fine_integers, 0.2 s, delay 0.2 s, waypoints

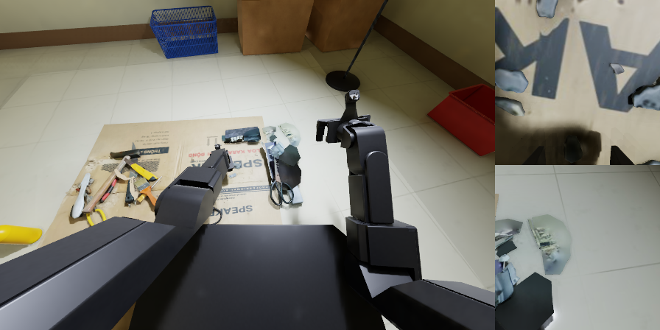R 599 -265 355, 82 -8 -56, 0 -99 14, 99. L 596 145 27, 12 3 -99, 29 -96 1, 37. Base. Camera 217 25 743, 50 0 -86, 0 -100 0
59945,-26549,35510,26661,961,14037,9945,59641,14491,2748,-30891,-4596,-1964,3656,0,0,0

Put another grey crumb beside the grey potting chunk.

59966,-26517,35447,26632,974,14073,9945,59037,13500,3435,-31216,-4150,-1576,3982,-2,0,4
